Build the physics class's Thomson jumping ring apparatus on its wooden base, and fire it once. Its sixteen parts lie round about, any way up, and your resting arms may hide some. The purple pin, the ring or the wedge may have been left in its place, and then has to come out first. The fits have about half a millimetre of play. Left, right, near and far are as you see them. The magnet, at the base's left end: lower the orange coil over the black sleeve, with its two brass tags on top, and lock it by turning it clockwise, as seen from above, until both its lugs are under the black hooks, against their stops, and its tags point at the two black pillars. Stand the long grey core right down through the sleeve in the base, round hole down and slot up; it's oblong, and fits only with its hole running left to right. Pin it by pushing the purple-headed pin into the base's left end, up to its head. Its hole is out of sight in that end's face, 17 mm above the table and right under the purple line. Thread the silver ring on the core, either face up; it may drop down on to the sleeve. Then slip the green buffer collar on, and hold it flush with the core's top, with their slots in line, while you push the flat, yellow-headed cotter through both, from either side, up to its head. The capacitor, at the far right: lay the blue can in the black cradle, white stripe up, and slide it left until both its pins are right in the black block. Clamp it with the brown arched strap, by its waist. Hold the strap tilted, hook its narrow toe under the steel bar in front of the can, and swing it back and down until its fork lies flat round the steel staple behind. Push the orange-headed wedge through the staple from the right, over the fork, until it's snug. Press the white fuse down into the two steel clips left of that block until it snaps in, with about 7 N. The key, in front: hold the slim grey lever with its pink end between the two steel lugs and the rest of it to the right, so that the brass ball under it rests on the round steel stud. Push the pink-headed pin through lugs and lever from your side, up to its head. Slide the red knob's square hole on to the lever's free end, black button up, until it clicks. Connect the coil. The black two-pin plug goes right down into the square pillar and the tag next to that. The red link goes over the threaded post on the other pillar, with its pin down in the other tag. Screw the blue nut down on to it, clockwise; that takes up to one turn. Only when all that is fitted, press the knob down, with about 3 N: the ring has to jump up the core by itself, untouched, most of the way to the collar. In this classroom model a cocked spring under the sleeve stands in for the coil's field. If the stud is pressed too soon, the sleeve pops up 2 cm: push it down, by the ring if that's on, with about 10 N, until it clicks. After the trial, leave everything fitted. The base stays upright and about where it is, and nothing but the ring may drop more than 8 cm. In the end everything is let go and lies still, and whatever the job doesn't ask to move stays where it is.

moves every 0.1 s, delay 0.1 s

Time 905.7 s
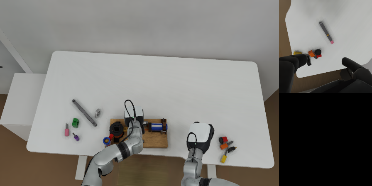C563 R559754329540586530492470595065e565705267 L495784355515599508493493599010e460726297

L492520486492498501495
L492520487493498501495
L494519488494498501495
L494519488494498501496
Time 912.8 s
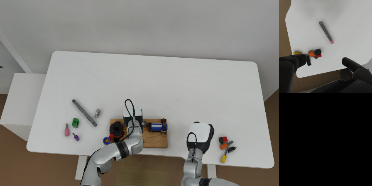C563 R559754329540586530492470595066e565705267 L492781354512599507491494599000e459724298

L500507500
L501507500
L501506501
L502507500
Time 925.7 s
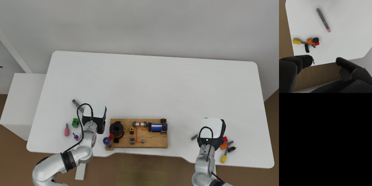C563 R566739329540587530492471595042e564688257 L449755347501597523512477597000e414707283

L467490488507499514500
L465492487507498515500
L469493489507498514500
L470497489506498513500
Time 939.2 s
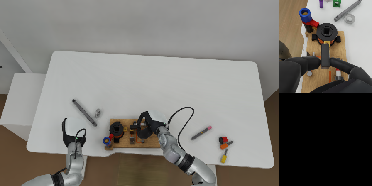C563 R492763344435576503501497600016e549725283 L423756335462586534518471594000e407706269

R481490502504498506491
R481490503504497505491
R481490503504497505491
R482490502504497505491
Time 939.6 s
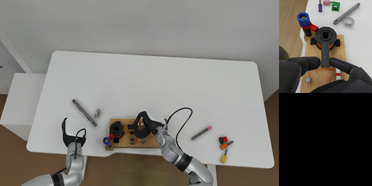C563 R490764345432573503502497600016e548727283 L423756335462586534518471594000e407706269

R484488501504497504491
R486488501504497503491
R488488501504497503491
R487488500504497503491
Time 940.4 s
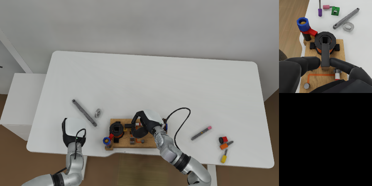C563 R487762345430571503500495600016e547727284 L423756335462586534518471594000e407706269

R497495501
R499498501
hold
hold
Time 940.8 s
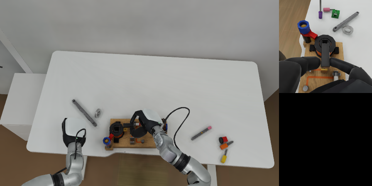C563 R486761345430571504499494600016e547727284 L423756335462586534518471594000e407706269

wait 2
R500505500499501500491
R499509499499502501491
R500511499499503501491
R501513498498502500491
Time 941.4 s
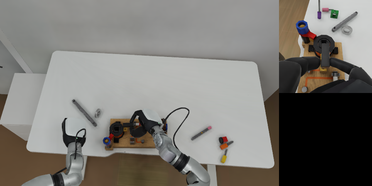C563 R486763345429570506502494600016e546729283 L423756335462586534518471594000e407706269

R500512498498502500491
R500513498
R499513496498501500491
R499511496
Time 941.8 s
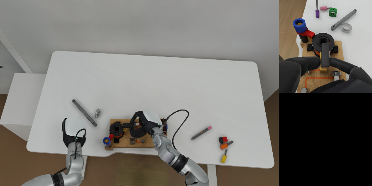C563 R486765346429570507504495600016e545730283 L423756335462586534518471594000e407706269

R499508496
R500506496
R499505496
R499505496
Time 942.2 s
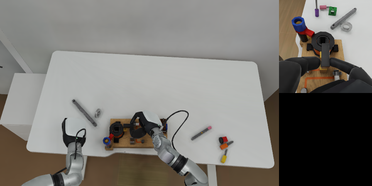C563 R486766346429570507504495600015e545730283 L423756335462586534518471594000e407706269

R499505496
R499504497
R500502498
hold
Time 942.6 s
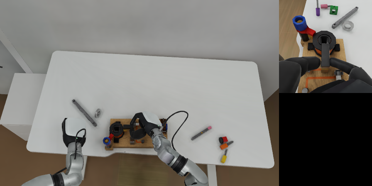C563 R486767345429570506504496600015e545731282 L423756335462586534518471594000e407706269

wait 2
R500501498
R499501497
R499502498
R500502500
R500504501
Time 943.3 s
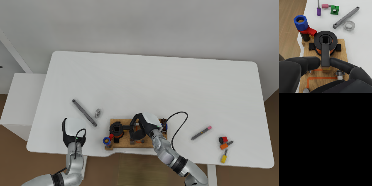C563 R486768344429570506504496600015e545731282 L423756335462586534518471594000e407706269

R500505501
R500506500
R500506500
R500506500
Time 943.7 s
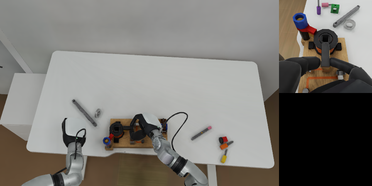C563 R486770344429570506504496600015e545732282 L423756335462586534518471594000e407706269

R500505501
R500506501
R500507500
R501506499499501499491
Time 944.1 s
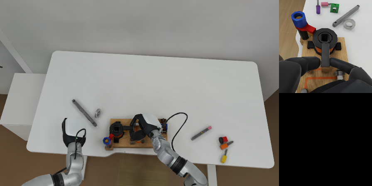C563 R485771345429570506504495600015e544732281 L423756335462586534518471594000e407706269

R501506498
R502506497498501499491
R502507496497501499491
R503508496497500499491
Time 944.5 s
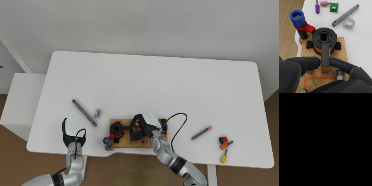C563 R485771345429570507504494600015e544732281 L423756335462586534518471594000e407706269

R503508496497500498491
R502505497
R501503498498500499491
R500501498
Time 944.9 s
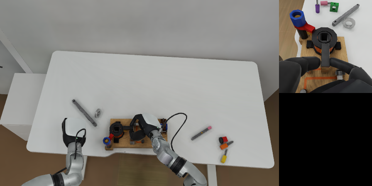C563 R485771345429570507504495600015e544732281 L423756335462586534518471594000e407706269

R501501498
R501502498
R500502498
R501502498
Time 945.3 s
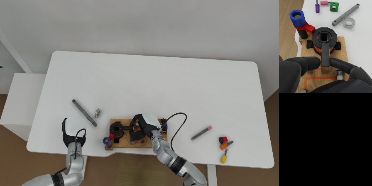C563 R485771345430571507504495600017e544732282 L423756335462586534518471594000e407706269

R501502498
R501502498
R501502498
R500502498
R500501499499500500531
R500500500500500500531
R500500500500500500517
R500499501501500501505
hold
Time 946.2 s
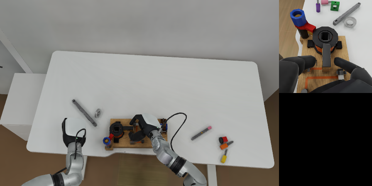C563 R485772344430571506504496600034e544732282 L423756335462586534518471594000e407706269

R500498501
R500498502
R500499502
hold
hold
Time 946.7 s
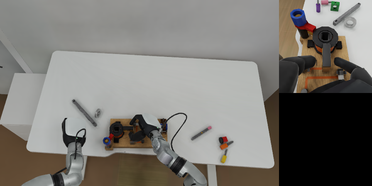C563 R486772345429571506504495600034e544732281 L423756335462586534518471594000e407706269

hold
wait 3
R505495500 L505508507498507502530
R510490499 L509515513495514504530
R519485496500500497500 L511522517493518505518
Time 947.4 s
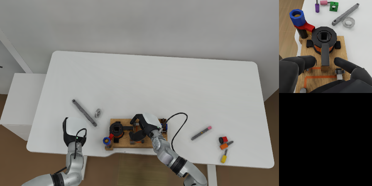C563 R487770345430571507504494600034e546731281 L424758337462585536526473593021e408706270

R525484493500500494500 L513524518493519505505
R532487491502501488500 L513522519493519505500
R534490490503502484500 L512521520494519506500
R523495492502501488500 L508514513496512504500
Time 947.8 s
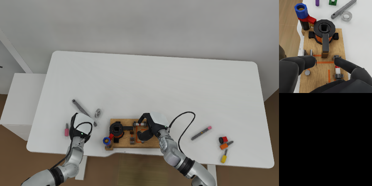C563 R499764342440580510505491599034e552726279 L429766345465586538551483585022e409707273

R525497493502501486500 L507515512495511503500
R532496494503501483500 L508516514495514504500
R527497495503501486500 L506512512496511503500
R527497494503501486500 L505514511495511503500
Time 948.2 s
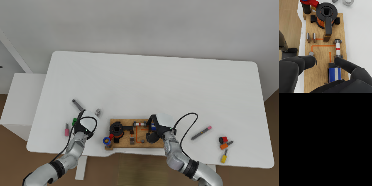C563 R507763340453587513504488599034e556721279 L431771348467586538562490578022e410708277

R533496494504502483500 L508516515495514504500
R529496496503502486500 L506512513496510503500
R529496496503502486500 L504512513496510504500
R535495495504503483500 L507513516496513504500
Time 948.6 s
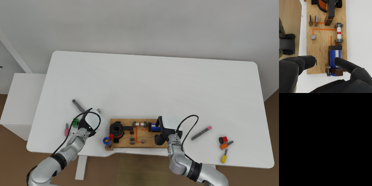C563 R516761338467593516503484599034e559716277 L434777352468587538573497568023e413710282

R530496497504502485500 L505510514497511503500
R530496496504502485500 L499510511498507502500
R536495496504503483500 L499512510498505501500
R531494497504503486500 L500509510499503501500
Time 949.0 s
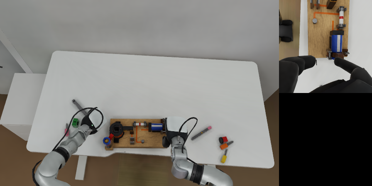C563 R527759335487597520501480598034e561711276 L437783356471587539583502556023e417712286

R533495497504503485500 L495509506
R538494496505504483500 L495509504
R531494497504503486500 L497506504
R532495496504503485500 L498501504
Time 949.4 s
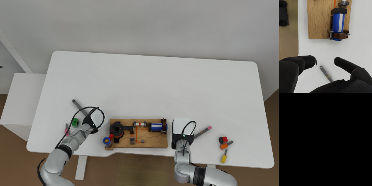C563 R536758333503597523499477597034e562707274 L436786357470587539583503556023e419714288

R538493496505503482500 L499498503
R533494497504503485500 L500499501
R531495496504503486500
R530495496504502487500 L500498501
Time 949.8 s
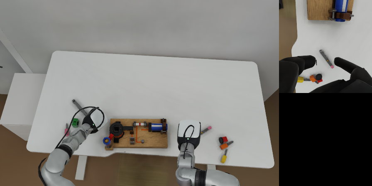C563 R544757332517595526496474597034e563704273 L436786357470587539583503556023e420714289

R531494496504502486500 L500498502
R524495498503502489500 L500498502
R520496498503502491500 L500498502
R521496498503503492500 L500498502
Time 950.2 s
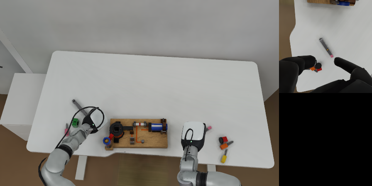C563 R551756330528592528494472596034e563702272 L436786357470587539583503556023e420714289

R520496499503502492500 L500498501
R518497498502502492500
R518497498501502493500
R517496498502502493500
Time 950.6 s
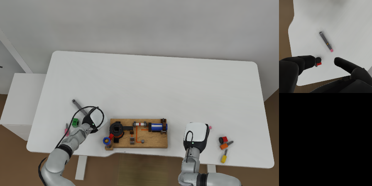C563 R555755330534589530492471595034e564702271 L436786358471587539583503556023e420714289

R516497499502502493500e502503495
R515497499502502494500
R512496501502502495500
R509497500501502497500
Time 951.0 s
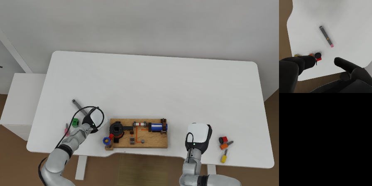C563 R557754329538587531492470595034e564703271 L436786358471587539583503556023e420714289

R508498500501502497500
R509499499501502498500
R509499499500502498500
R508498500
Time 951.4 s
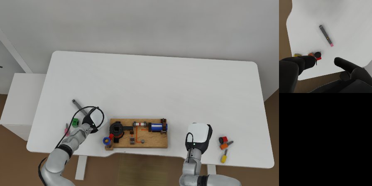C563 R558754329539587530492470595034e564703271 L436786358470587539583503556023e420714289

R505497501
R504499499
R503500499
R502501499
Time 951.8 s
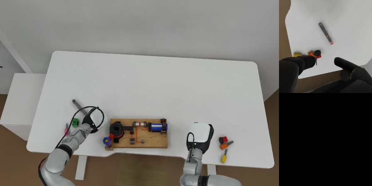C563 R559754329540587531492470595034e564702270 L436786358470587539583503556023e420714289

hold
hold
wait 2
L496511505
L494521508
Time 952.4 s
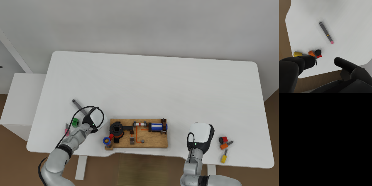C563 R559754329540587530493470595034e564702270 L436788359471587539583502556023e421716290

L492519508
L489515505
L490514504
L493512501499500500495
